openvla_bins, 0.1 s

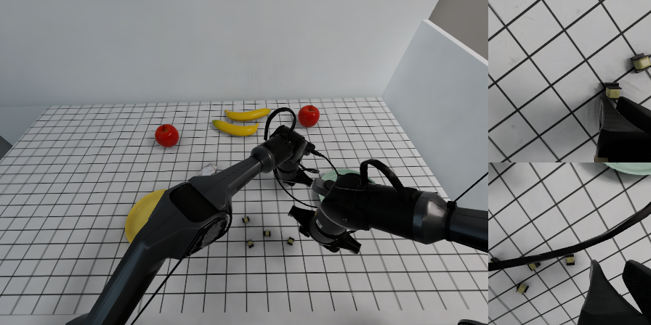R 162 167 506, 4 47 88, 84 46 -29, 30. L 139 55 680, 21 43 88, 80 44 -40, 12. Camera 583, -3 -63 -78

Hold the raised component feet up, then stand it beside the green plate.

122 132 131 125 128 124 77 128 129 129 128 128 128 0
